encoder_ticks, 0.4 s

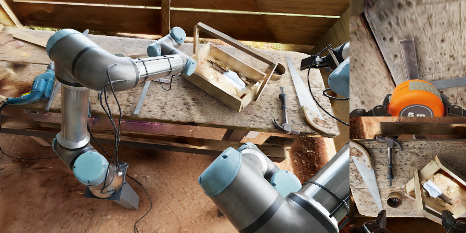R joints 45 -126 109 -96 -69 -41, 381 -423 431, 50 0 -86, 0 100 -1, 88. L joints 55 -63 93 -112 -67 -110, 624 208 87, 11 40 -91, -96 28 1, 73. Camera -180 44 963, 50 3 -86, 9 -100 2
2555,613,3293,959,1259,1578,88,2668,1336,3104,778,1282,793,73

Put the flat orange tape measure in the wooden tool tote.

2555,613,3293,959,1259,1578,88,2663,1303,3122,759,1294,872,33
